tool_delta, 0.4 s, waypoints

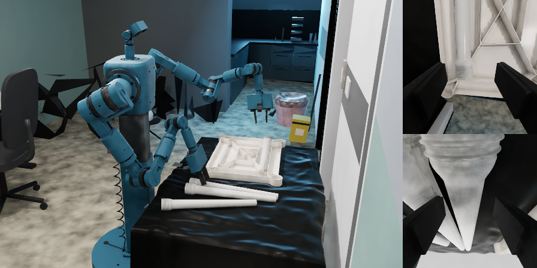R 17 828 1640, 35 93 -10, 26 0 96, 52. L 342 685 2096, 9 97 -21, -96 14 23, 53. Camera 881, 0 34 94, 100 0 0

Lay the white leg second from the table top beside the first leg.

R509500524500500500499 L503500500500500500499
